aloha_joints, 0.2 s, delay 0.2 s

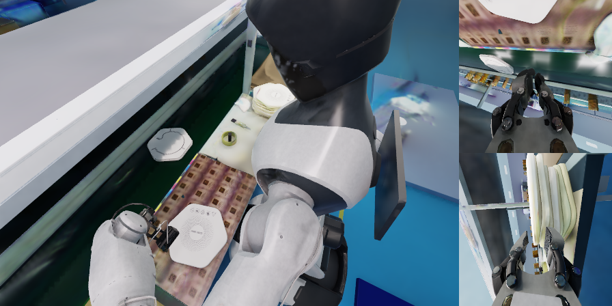R joints -136 -82 142 -90 46 -22 34, 117 -630 78, 90 -43 -13, -12 5 -99, 33. L joints -39 -11 51 -112 160 -11 38, 409 318 152, 34 -30 -89, 17 95 -26, 0. Camera 48 363 845, 26 -52 -81, -89 -45 0
[-0.686, -0.199, 0.899, -1.946, 2.788, -0.189, 0.668, 0.00, -2.380, -1.434, 2.472, -1.567, 0.805, -0.390, 0.591, 0.28]

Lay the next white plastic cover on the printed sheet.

[-0.686, -0.199, 0.899, -1.946, 2.788, -0.189, 0.668, 0.00, -2.278, -1.428, 2.463, -1.439, 0.843, -0.529, 0.682, 0.20]
